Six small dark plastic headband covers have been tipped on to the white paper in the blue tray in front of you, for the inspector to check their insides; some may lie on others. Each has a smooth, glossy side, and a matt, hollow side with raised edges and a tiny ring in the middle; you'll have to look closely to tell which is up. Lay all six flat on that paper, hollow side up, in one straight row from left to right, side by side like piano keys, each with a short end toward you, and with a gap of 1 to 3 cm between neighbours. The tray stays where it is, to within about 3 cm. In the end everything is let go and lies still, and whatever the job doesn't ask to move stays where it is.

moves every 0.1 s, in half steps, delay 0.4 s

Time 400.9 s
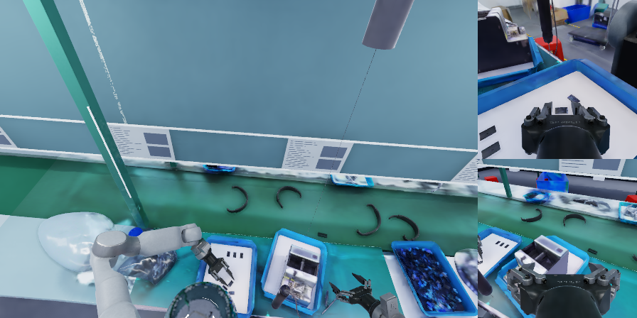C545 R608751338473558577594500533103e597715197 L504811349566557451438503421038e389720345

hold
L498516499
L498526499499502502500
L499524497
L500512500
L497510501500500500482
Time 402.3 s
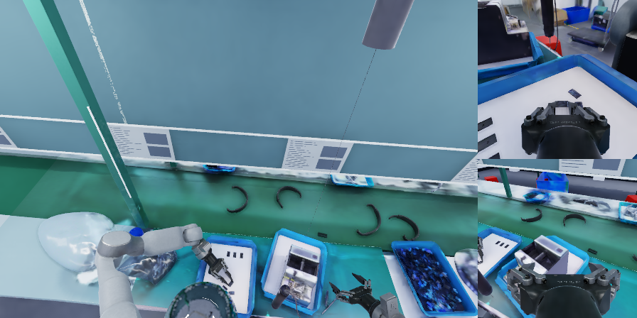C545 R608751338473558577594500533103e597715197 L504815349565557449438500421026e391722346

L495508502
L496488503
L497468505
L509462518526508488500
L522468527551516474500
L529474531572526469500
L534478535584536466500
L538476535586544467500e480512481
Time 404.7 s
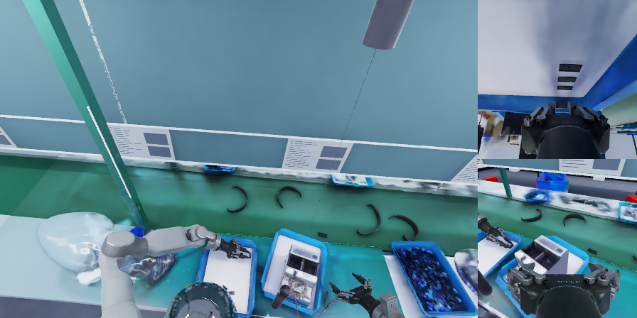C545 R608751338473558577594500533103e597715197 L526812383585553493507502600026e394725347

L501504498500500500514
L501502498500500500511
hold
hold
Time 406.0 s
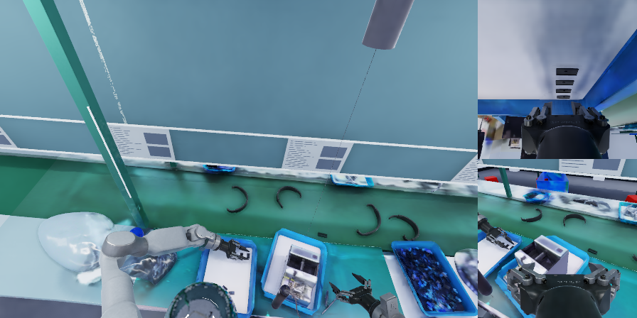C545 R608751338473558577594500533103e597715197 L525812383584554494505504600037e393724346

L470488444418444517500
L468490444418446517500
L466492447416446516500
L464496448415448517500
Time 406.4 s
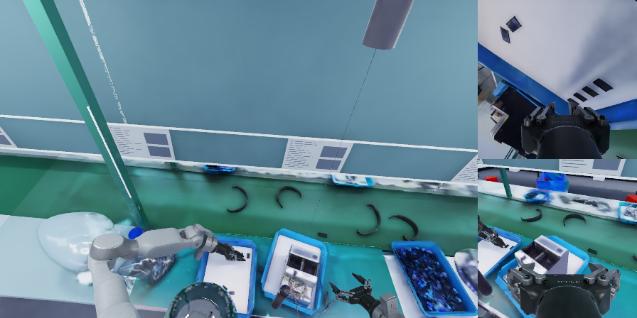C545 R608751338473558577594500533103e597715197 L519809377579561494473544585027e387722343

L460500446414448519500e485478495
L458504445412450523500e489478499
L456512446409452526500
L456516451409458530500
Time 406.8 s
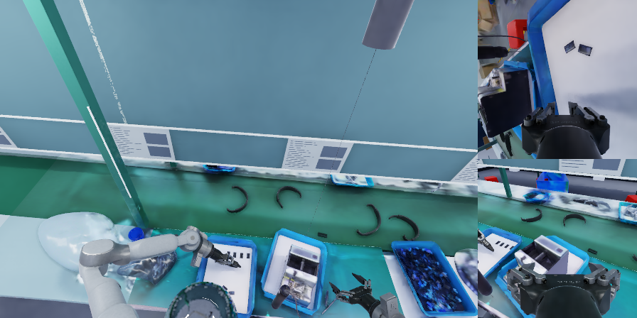C545 R608751338473558577594500533103e597715197 L511808365575565485437576517027e380723337

L454520454410464533500
L463520466425472529500
L467528472438480529500e521530506
L482518487467490517500e513524502
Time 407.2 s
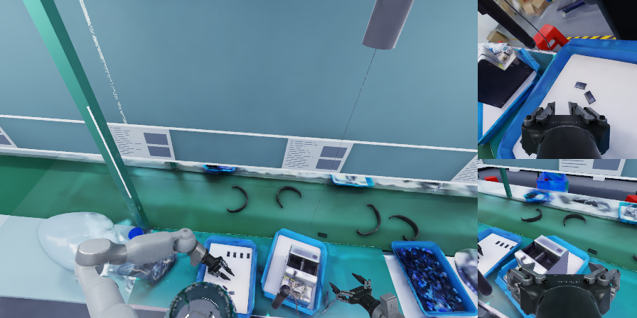C545 R608751338473558577594500533103e597715197 L503809352572562468433551446027e379720337

L498504504492496503500
L504494509
L504496506
L504496504
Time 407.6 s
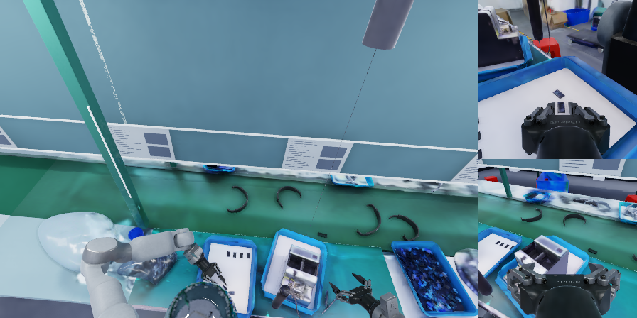C545 R608751338473558577594500533103e597715197 L496813343567555450439501421027e382723339

L503494504
L501496503
hold
hold
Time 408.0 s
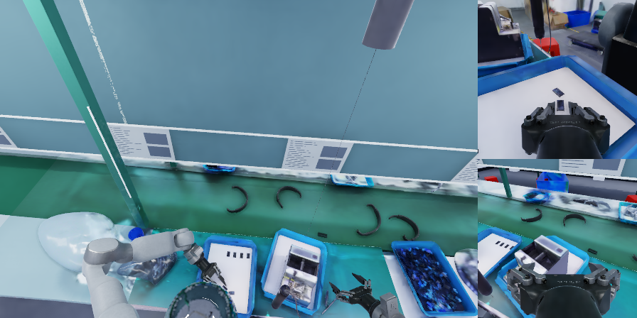C545 R608751338473558577594500533103e597715197 L496814343567555449440499420027e383724339

hold
L502510501
L501522503
L500522500
L498516499
L496510498502502501482
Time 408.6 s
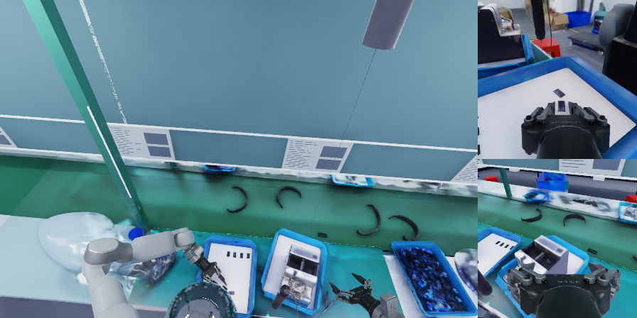C545 R608751338473558577594500533103e597715197 L496813344567554450440500420027e383724339

L496508498502502501482
L496508498501500503488
L496508498
L496508498
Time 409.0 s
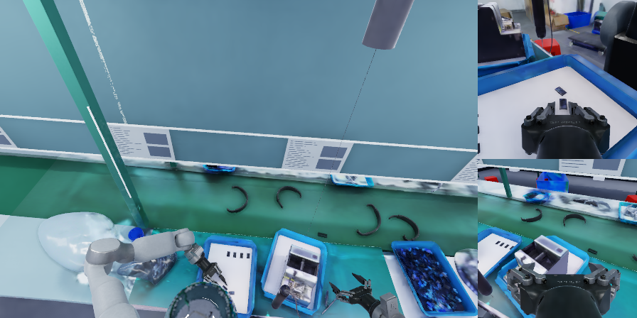C545 R608751338473558577594500533103e597715197 L497815344567554449440501420024e384725339

L496506498
L496506498499500502505
L496506498
L496506498
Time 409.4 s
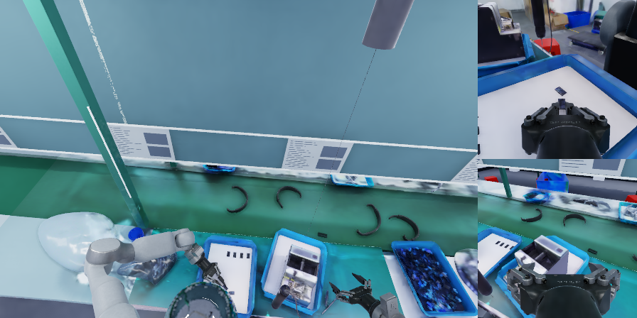C545 R608751338473558577594500533103e597715197 L497815344567554450440501420013e383725339

L496506498
L496486500
L495466502
L496466516528506498500
L502476528553510498500
L504474536574520499500
L503478542589528505500
L505476547591536510500e479474487
L502480546586540516500e493484496
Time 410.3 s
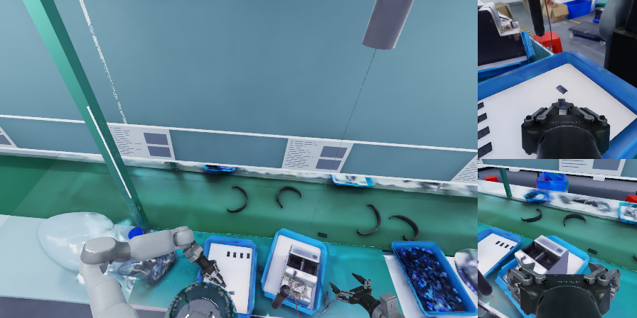C545 R608751338473558577594500533103e597715197 L495812348565562457438511422013e380721338

L506482564587538519500
L502488571587536524500
L501498565583524531500
L497502563583512535500
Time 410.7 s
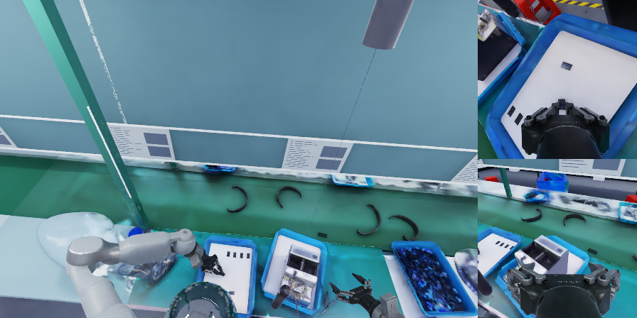C545 R608751338473558577594500533103e597715197 L493811361554584493422546457013e375713336

L500508545571502541500
L499514533560492546500e636552569
L501516525542490541500e629560550
L497520519528486534500
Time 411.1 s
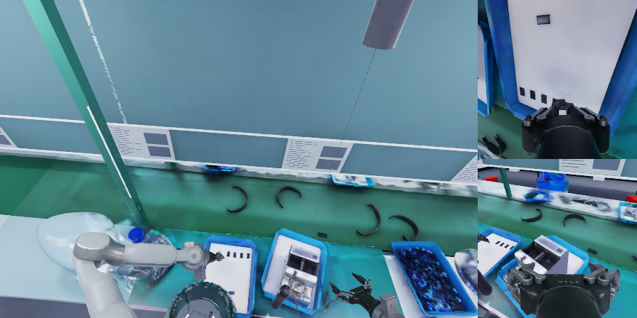C545 R608751338473558577594500533103e597715197 L492809380537583542408539505013e382712341

L496514516516490517500
L500518504504498504500
L492514503e487528487
L498508499e483530485
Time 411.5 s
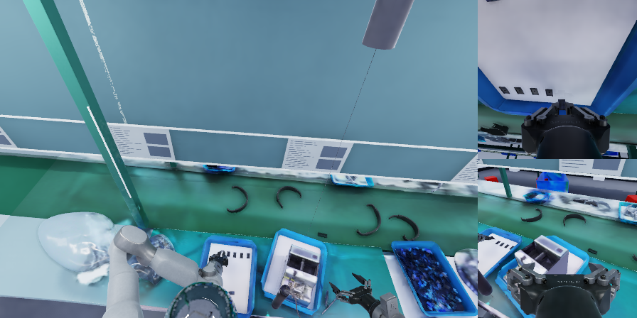C545 R608751338473558577594500533103e597715197 L491810388511567573401506509013e404720353

L496504498498498499514
L499498502500500500513
L500500500500500500510
Le496508496
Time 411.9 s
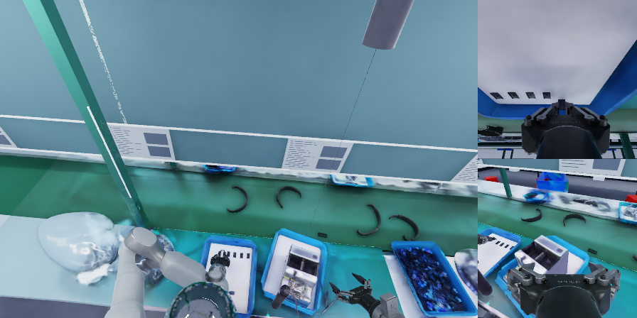C545 R608751338473558577594500533103e597715197 L491813389506564577400500508013e411725354

Le496508496
hold
hold
hold
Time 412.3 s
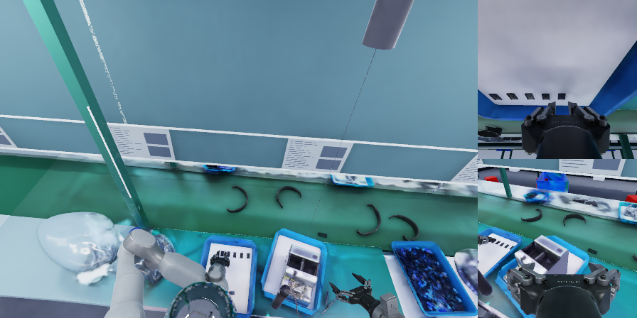C545 R608751338473558577594500533103e597715197 L491813389506564577400500507026e410727353

L501480498
L502462496
L510466480487502478500
L514482463473506455500
L513488439453496438500e352508416
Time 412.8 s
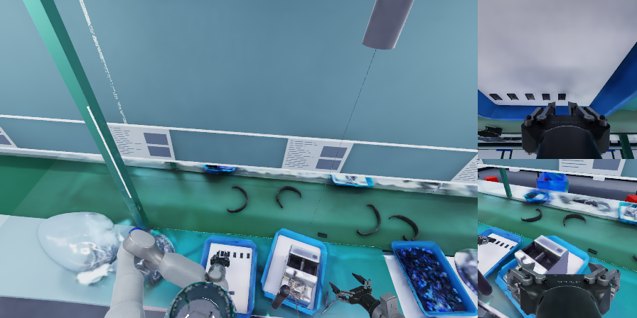C545 R608751338473558577594500533103e597715197 L491813389506564576400500507026e408727352

L521490419436490427500e351518391
L526486417433476428500
L522490421429464437500
L526496421428458443500
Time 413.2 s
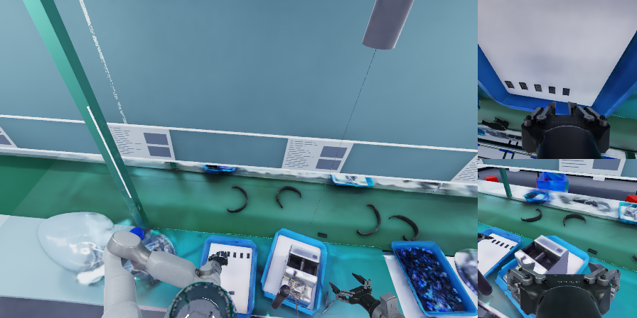C545 R608751338473558577594500533103e597715197 L492808383521572566403523506026e395724346

L518504429429450450500
L517510430427448454500
L515512436424448455500
L513516444423448457500e474536427
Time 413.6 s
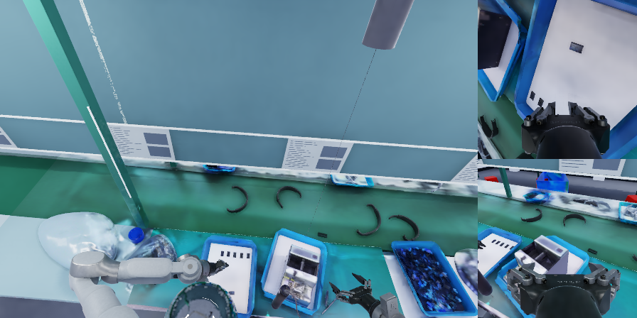C545 R608751338473558577594500533103e597715197 L498807365551580532428560465026e373728327

L510522445422450458500e480534429
L507524454432460466500
L503528468442468473500
L499518488471482486500
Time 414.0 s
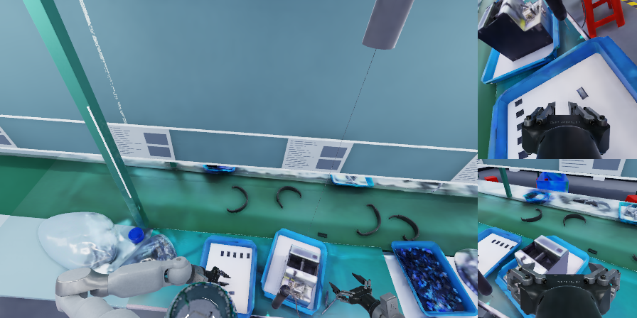C545 R608751338473558577594500533103e597715197 L503809349570570511472542414026e366734314

L496512500495494497500
hold
hold
hold
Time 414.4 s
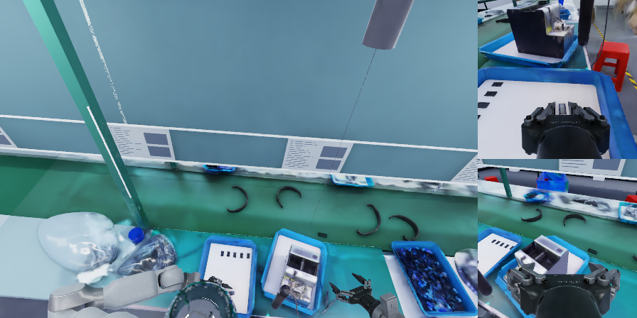C545 R608751338473558577594500533103e597715197 L505812339583555503502501400026e364739304

L500512500
L500524500
L498524499
L499514497
L497510496499498502483
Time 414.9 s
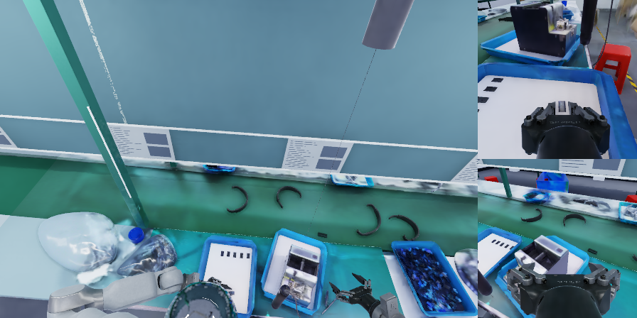C545 R608751338473558577594500533103e597715197 L505813340584554503504501400026e364740303

L496508496498498504483
L496508496498500504489
L496508500
L496508500
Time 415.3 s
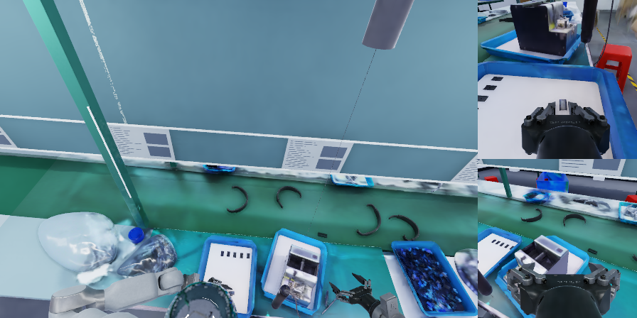C545 R608751338473558577594500533103e597715197 L505815340584553504504501400023e364741303

L496508498
L496508498499500502505
L496506500
L496506500
